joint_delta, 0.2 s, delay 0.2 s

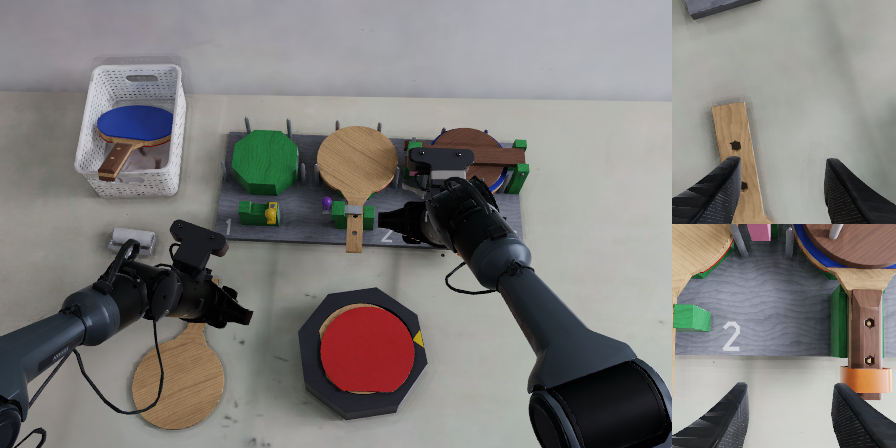R joints 22 109 -79 -11 45 28, 427 -169 127, 39 1 -92, 0 -100 -1, 45. L joints -24 104 -52 -9 24 3, 331 140 56, 31 -19 -93, -35 -93 7, 49. Camera -2 -50 946, 46 2 -89, 4 -100 0

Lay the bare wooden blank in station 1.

R500500500500500500501 L499480546578481368501
